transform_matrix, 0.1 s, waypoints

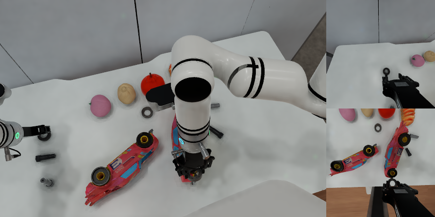R 235 -60 142, -22 -4 -97, 0 -100 4, 37. L 467 315 91, 40 -3 -92, -6 -100 1, 49. Camera 122 48 748, 43 -12 -89, -28 -96 0
right matrix: 0.975 0.003 -0.220 0.235 -0.006 -0.999 -0.040 -0.060 -0.220 0.041 -0.975 0.142; gripper: 0.037
left matrix: 0.915 -0.060 0.398 0.467 -0.051 -0.998 -0.034 0.315 0.400 0.011 -0.917 0.091; gripper: 0.049

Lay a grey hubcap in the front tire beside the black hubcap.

right matrix: 0.975 0.007 -0.221 0.235 -0.003 -0.999 -0.046 -0.060 -0.221 0.046 -0.974 0.142; gripper: 0.000
left matrix: 0.908 -0.032 0.418 0.468 -0.028 -0.999 -0.016 0.320 0.419 0.003 -0.908 0.071; gripper: 0.050
